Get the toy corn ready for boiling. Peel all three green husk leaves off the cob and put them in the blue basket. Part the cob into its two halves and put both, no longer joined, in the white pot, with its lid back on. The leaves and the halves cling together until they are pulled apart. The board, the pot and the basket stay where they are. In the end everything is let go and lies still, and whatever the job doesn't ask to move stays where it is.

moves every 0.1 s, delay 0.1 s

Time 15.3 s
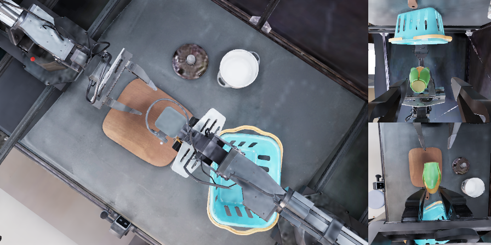C585 R499677260461588528556498583027 L480675276583520448553499585063

L508491479498503499500
L515496482
L517498483
L515498485499501499500
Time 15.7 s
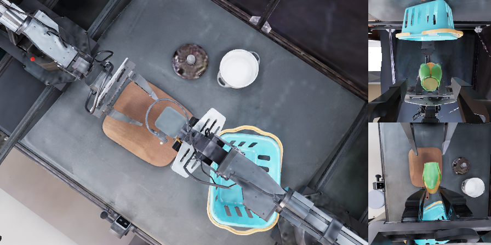C585 R499677260461588528556498583027 L483674270582520446555500583063

L513497487
L511497489
L511496490
L510497491498501499500
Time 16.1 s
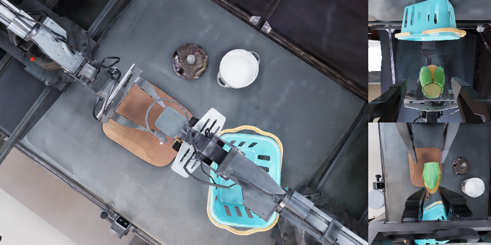C585 R499677260461588528556498583027 L485675268582519446556499583063

L510497490
L509497491
L508496494
L505496495
